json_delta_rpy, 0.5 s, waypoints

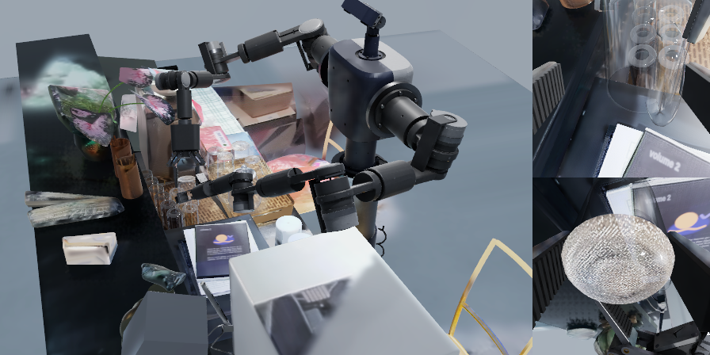R 578 -65 295, 15 51 -85, -94 34 3, 57. L 586 -22 278, 31 -72 -61, -95 -27 -16, 74. Camera 868 1475 1382, -28 -78 -56, -94 34 0

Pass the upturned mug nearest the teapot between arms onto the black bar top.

{"right": {"position": {"x": -0.9, "y": 0.1, "z": 1.0}, "rotation": {"roll": 0.2, "pitch": 0.1, "yaw": 0.0}, "grip": 0.55}, "left": {"position": {"x": 0.6, "y": -29.6, "z": -26.4}, "rotation": {"roll": 0.1, "pitch": 0.4, "yaw": -0.7}}}
